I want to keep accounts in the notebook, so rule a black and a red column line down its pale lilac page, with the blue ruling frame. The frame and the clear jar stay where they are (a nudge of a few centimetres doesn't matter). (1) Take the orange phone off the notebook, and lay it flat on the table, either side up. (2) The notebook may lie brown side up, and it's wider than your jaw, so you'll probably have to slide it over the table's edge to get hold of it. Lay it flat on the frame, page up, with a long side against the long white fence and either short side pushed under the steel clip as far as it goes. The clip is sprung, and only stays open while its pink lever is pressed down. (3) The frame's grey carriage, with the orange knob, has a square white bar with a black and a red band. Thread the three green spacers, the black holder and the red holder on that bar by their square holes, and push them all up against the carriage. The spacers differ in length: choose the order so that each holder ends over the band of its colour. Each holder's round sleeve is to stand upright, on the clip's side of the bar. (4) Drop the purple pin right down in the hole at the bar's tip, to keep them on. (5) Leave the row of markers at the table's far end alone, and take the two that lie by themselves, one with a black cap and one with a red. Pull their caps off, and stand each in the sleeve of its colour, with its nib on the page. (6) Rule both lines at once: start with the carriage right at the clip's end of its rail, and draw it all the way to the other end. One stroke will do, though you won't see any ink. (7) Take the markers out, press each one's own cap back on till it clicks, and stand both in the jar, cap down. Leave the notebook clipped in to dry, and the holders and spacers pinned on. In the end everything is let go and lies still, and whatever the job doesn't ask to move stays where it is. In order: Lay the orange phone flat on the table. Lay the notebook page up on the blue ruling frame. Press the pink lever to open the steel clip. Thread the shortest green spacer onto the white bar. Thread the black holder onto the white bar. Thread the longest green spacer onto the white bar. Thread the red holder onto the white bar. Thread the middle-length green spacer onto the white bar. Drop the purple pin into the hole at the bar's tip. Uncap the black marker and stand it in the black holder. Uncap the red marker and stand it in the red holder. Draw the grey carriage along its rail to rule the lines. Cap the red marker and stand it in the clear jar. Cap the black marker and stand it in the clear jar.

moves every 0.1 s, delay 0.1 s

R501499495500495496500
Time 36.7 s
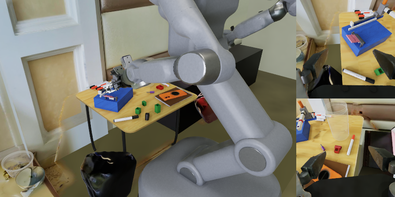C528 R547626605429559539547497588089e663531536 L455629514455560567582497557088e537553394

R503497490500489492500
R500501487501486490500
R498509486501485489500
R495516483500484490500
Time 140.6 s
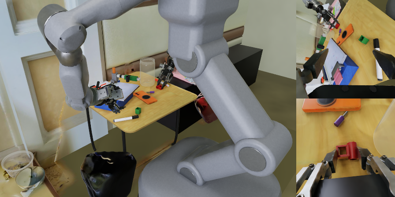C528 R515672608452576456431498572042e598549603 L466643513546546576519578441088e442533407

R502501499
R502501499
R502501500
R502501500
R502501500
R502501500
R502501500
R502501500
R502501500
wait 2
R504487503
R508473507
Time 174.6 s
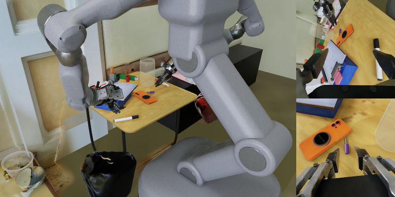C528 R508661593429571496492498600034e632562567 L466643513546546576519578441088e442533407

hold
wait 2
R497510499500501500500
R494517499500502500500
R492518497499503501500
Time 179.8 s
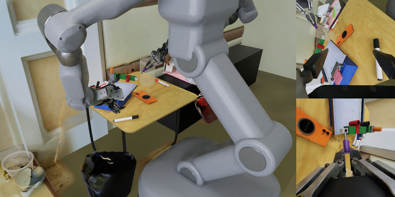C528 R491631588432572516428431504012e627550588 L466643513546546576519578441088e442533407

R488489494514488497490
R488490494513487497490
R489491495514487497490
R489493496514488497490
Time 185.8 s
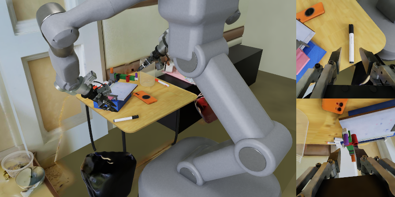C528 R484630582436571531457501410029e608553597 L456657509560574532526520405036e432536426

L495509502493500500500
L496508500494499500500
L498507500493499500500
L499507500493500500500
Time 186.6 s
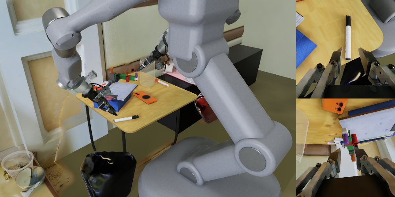C528 R484630582436571531457501410029e609553597 L455663510561578516526500403034e431540437

hold
hold
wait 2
L504510502
L507517503
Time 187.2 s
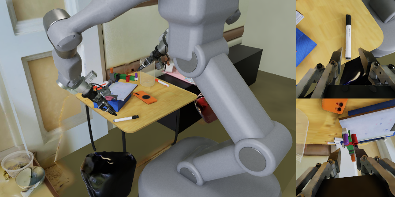C528 R484630582436571531457501410029e609553597 L455663510560578516526500404034e431542437

L510518503
L505512501
L503510501
L503509501
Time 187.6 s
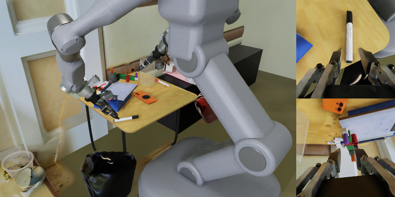C528 R484630582436571531457501410029e609553597 L457669511561578516526500404034e433545440

L505509500
L504508500
L503508501
L503507501
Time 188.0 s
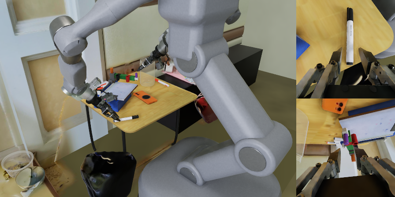C528 R484630582436571531457501410029e609553597 L458673511561578516526500404034e434547442

L503507500
L502504500500500500466e504506499
L502502500500500500466e504505498
L501500501500500500477
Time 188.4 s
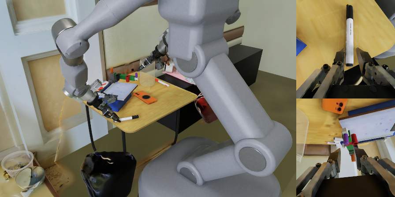C528 R484630582436571531457501410029e609553597 L459675511560578516526500403018e434549442

L501500501500500500489
L501500501500500500489
L501500501500500500489
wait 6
R503498496493502501500 L495486498
R506497493487504503500 L490472497
R505496495484506504500 L491465501506503503490
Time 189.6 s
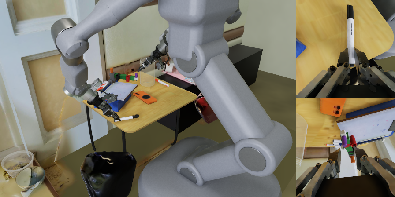C528 R485630580436572525455491411029e611551597 L458670510560578515526499404013e434546439

R504501495483506504500 L500467506511506505490
R503502495483506504500 L509474507514509506490
R505505495483506502500 L509480508515510508490
R504507496483507501500 L510482507515510508490
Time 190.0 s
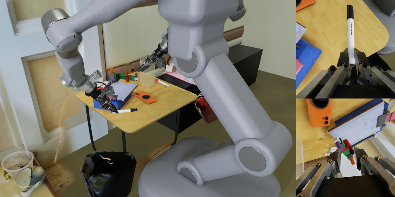C528 R487631576434574510449466421029e616548597 L457660513554581524514519403013e432539430

R503508496483507501500 L512483506515510508490
R504510495483506501500 L513485508514510509490
R505512495483506500500 L514485508514510509490
R505514495483507499500 L515486510514510510490
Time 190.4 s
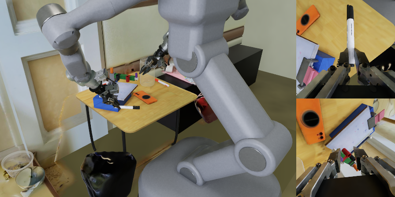C528 R488634572433574498444448435029e619547596 L460656516547582532498537407013e433535423

R504514493482507498500 L513488508513509510490
R504515492482506497500 L516487510513510510490
R502514492483506497500 L515489510512510511490
R502515492483506497505e499510492 L516489511512510512490
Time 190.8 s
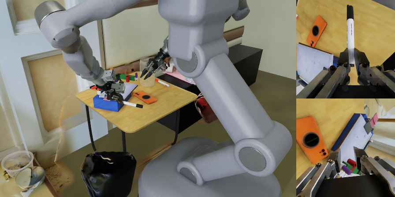C528 R490639567435574484438435456029e619548595 L464652520539582542478552418013e435533418

R502516490483506497505e499512492 L516490510512509512490
R503517491483506495505 L517492508511509511490
R503517490482505495500 L517493508510510512490
R501516492483506495500 L516493509510510513490
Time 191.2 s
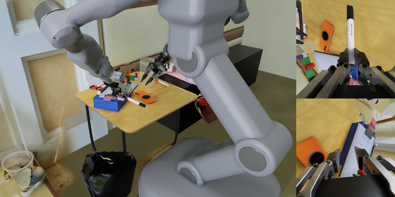C528 R491644561437571469431430479034e618552593 L469648525530581551456559432013e436533416

R501518493484506493500 L517494509510509513490e506506495
R501517490483505493500 L516496508509509513490e506508496
R500516492484505493500 L516496509509509513490
R500517494484505492500 L515496510509509514490
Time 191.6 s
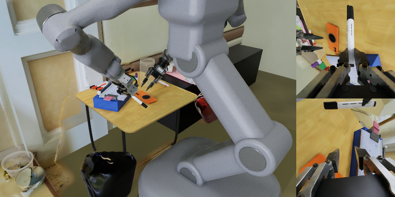C528 R492650556441567456424435502035e615556591 L474646530521578559436556448013e438535415

R500516493484505492500 L516498508508509514490
R499516494485504491505 L515499507507509515490
R500515493485504490505 L513500507507508515490
R498513493485504490500 L514501506506508515490
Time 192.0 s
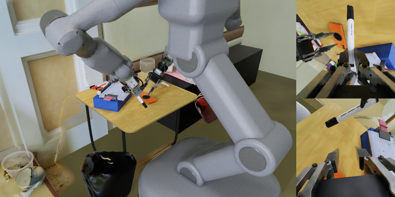C528 R492655551446562443418448522037e609561589 L478644534511574567418545464013e438538416

R499514494485504490500 L512502504505508515490
R499510498491502494500 L508501502503505508490
R499509499493502493500 L506503501503504508490
R499507496490502491500 L504503503504506513490
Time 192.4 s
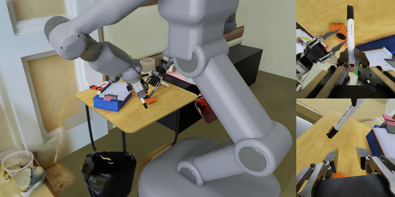C528 R493658548451556434413465534039e601565588 L481644537503569572407529477013e440542418

R498507497492502493500 L507505501502505510490
R498508499492502493500 L504505501502504510490
R499507497489502491500 L502504501503505513490
R498506498491502492500 L504505499502505510490e506509500
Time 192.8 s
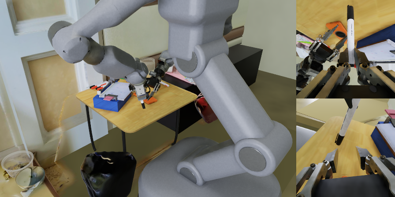C528 R492660546455551426411481541039e595567587 L483644539497566575402513485013e441546420

R498506499491502490500 L503507499502505512490e507510501
R498506498488502487500 L499508500503506516490
R497505500493501492500 L502507498502504509490
R497504503 L500505496
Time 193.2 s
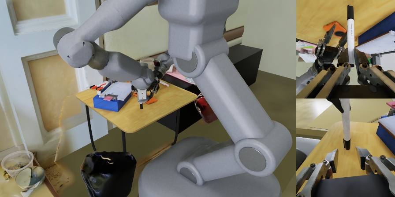C528 R492661545460546421410497544039e588570585 L484645539493561579400498492013e443549421

R500502502 L498502498
L498501499
L498501499
L499501499
L499501499
L499501499
L499501499
L499501499
hold
R497504493
R494508487
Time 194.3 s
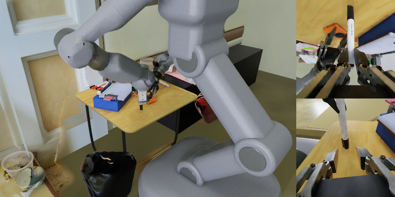C528 R491662545460547421410498544039e586570585 L484646539492561579400497493013e443549421

R493508483
R496508485
R497506488
R499504493
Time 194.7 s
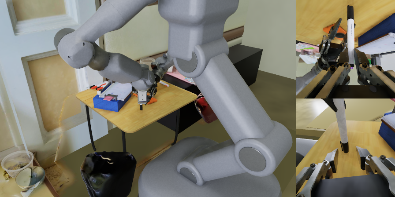C528 R488665540460547421410498544039e584572583 L484646539492561579400497493013e443549421

R499503494
R499504494
R499504492
R499504492
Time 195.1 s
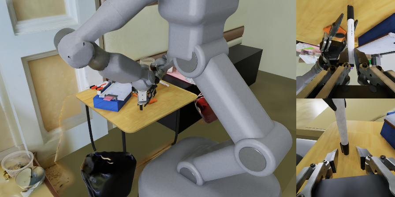C528 R488666538460547421410498544039e583573582 L484646539492561579400497493013e443549421

R499504493
R499504494
R500502496500500500461
R501501498500500500461
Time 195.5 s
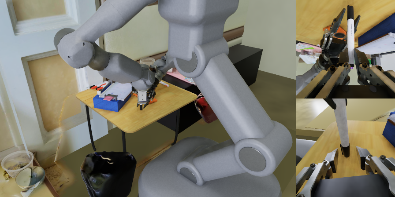C528 R487667536460547421410498544029e582573580 L484646539492561579400497493013e443549421

R501500499500500500471
R501500499500500500485
R501500499500500500485e502503496
R501500499500500500485
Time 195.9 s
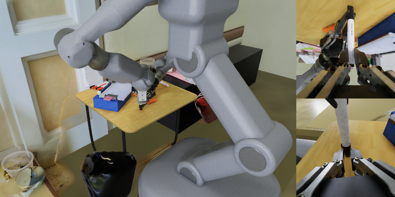C528 R487667536461547421410498544015e582574580 L484646539492561579400497493012e443549421

hold
hold
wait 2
L500497500
L500495500
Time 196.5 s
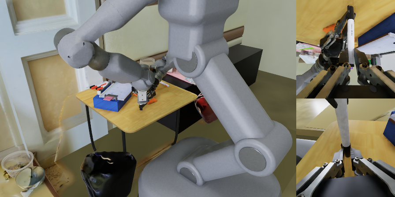C528 R487667535460547421410498544015e582574579 L484646539492562578400497493012e443549421

L500493500
L500491501
R501502502 L500487502
R501501503 L500484503
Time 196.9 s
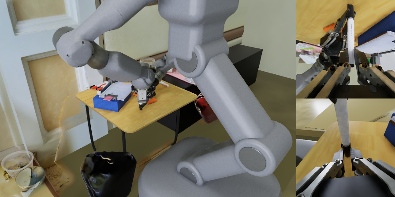C528 R487667535461547421410498544015e582574579 L484644538492562578400497493012e442548420

L499483502
L499482501
L499488501
L500495501
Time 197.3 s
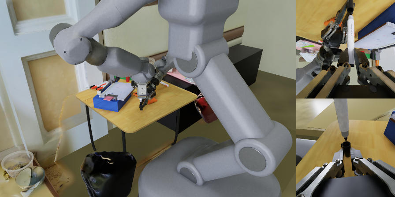C528 R487667535461547421410498544015e582574579 L484638538492562578400497493012e441545419

hold
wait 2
R499501500 L495486506
R499503499 L492472511
R499504499 L490467515
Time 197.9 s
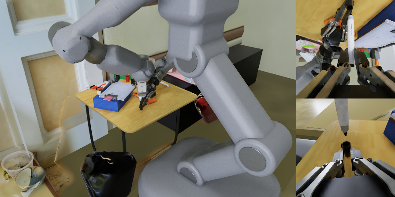C528 R487667536460547421410499544015e582574579 L483635539492562578400497493012e441544419

R500504499 L489472519502500500490
R500504499 L485475522
R500504499 L483477523502500500490
R499504498 L481479525
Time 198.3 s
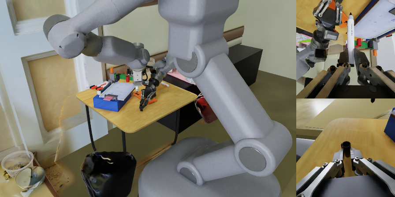C528 R487669536460547421410499544015e581575579 L477623548492561579400497492012e438540420

R499505499 L479483526502500500490
R500504499 L480483526
R500503499500500501521 L480486525
R501503499501500500521 L479487528502500500490e498504509
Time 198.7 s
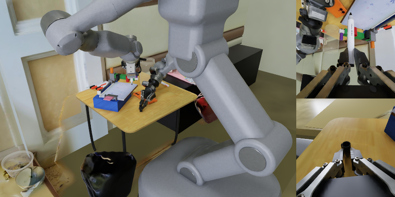C528 R487670536460547421410498544016e580575578 L471618556492560579400498492012e436539422

R502502499501500500518 L479487528e498505509
R504497503500500500507 L478490526
R506495508 L478490528
R506494510 L477490528502500500490
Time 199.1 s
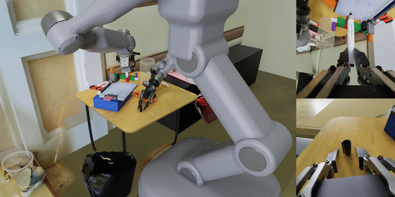C528 R488670537460547422410498544035e581575579 L463614566493559580400498492012e434541427

R505493511 L477493528
R505491511 L476495529
R505492512e507499501 L477494528502500500490
R502481511e516497504 L478499526
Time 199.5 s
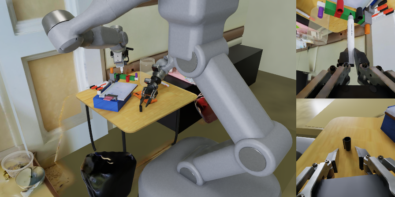C528 R491667542460548421410498544036e586573581 L454611579494557582400499493012e432542435

R499470510501502501500 L479505524502499500490
R498463510503502502500 L480506526e502511517
R500476504 L486505515
R498478507502502502505 L493507506
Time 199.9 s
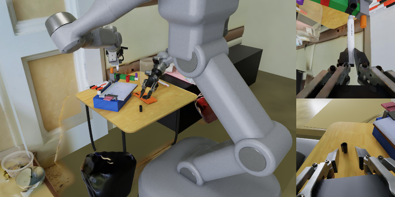C528 R490657546458549424411496546036e592570584 L448612587493556583400499492012e432544440

R497475513503504502505 L499511501
R496468520504504503500 L502513501
R497479511503502502500 L502509500
R496482512503502501513 L501504500
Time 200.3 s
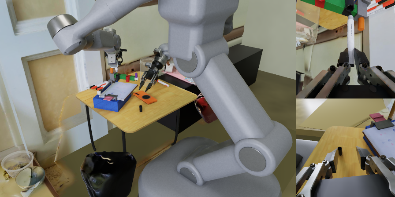C528 R489648552453551428414492550040e599566588 L447616587493556583400499492012e433546441

R495478518504503501512
R493472526505504503509
R494481516503503502500
R494484516503503501513
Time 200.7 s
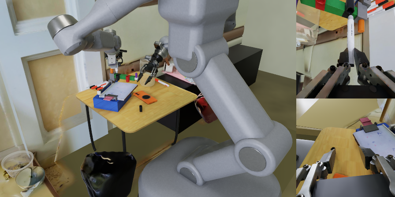C528 R487640559449554433417488554051e604562591 L447617587493556582400499492012e433546441

R493481522503503502513
R490476530504504503509
R493485519503503501500
R493487518503502501513
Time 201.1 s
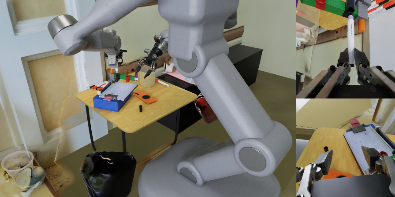C528 R484632569445556439420484558063e606558593 L447617587493556583400499492012e433546441

R492485524504503502513
R489481533506505502509e503495503
R493487520504503501500e502499501
R492489519503503502513
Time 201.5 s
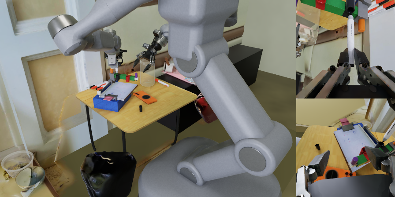C528 R481627578441559445423479560075e606556595 L447616587493556583400499492012e433546441

R492491526504504502513
R489488535505505502509
R493492524504503501500
R492496524504504501500
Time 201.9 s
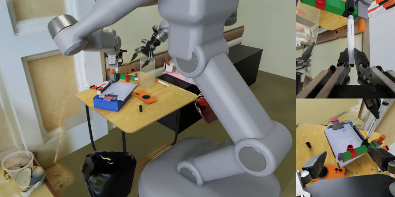C528 R478623588437560451426474563087e606555596 L447616587493556583400499492012e433546441

R491499529506505501500
R489499533506506502500
R492499523504504502500
R495507515504504501500
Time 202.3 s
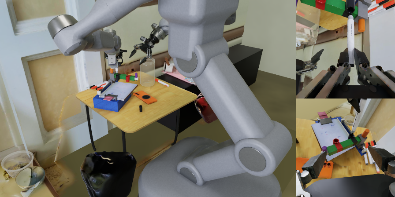C528 R475623599433562460431469566087e605554597 L447616587493556583400499492012e433546441

R495511510505504501500
R498513506504504501500
R499512503502503501500
R499510501502502500500
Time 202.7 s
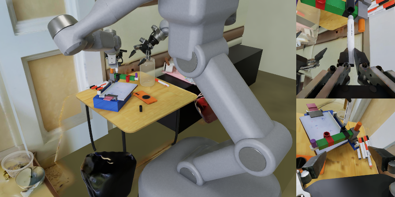C528 R473627603430563467436463567087e606555596 L447616587493556583400499492012e433546441

R498508502
R499507502501501501500
R498507503502502501500
R499509503
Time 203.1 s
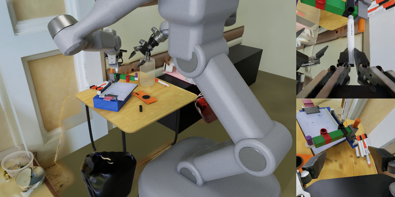C528 R473629605429563470438461568087e606556595 L447616587493556583400499492012e433546441

R499506500501501500500
R500504500
R500502498
R500501498
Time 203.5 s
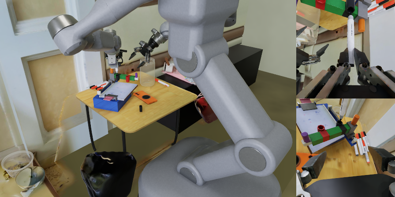C528 R472631606428564473439460568087e606557595 L447616587493556583400499492012e433546442

R500501498
R500501498
R500501498
R500501498
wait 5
L501501501
L501502501498500500490
L501503501
L500503500
L499505499
